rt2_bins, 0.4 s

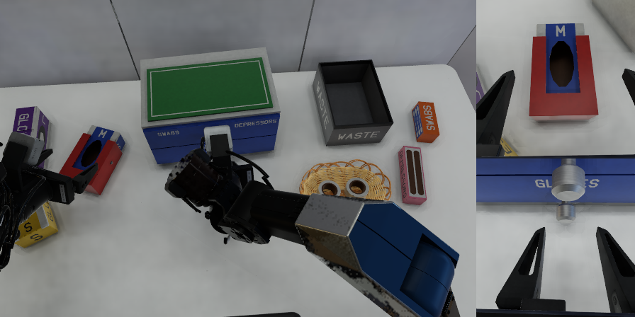R 351 11 78, 75 8 -66, 9 -100 -1, 46. L 365 291 102, 82 -30 -49, -35 -94 -1, 97. Camera 43 -8 686, 47 -2 -88, -5 -100 0

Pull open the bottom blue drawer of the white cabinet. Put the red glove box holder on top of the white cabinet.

0 128 132 122 128 128 128 135 130 127 125 128 129 128 0
